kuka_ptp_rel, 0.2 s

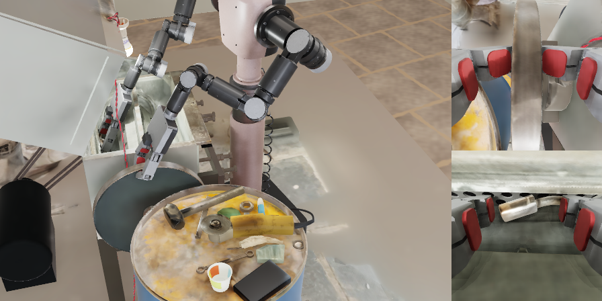R joints -59 109 -144 38 -12 -62 -106, 597 -239 -112, 45 -11 -89, -25 -97 0, 106. L joints -134 -83 139 -86 -21 86 -37, 619 279 82, 46 -12 -88, -24 -97 0, 12. Torso joints 148. Base. Head -10 60. Camera 1078 1781 1378, -38 -70 -61, -88 48 0

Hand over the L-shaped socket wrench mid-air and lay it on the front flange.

R: PTP_REL {A1 -0.17, A2 -0.31, A3 0.01, A4 0.61, A5 0.03, A6 -0.35, A7 -0.10}
L: GRIP(10.9)
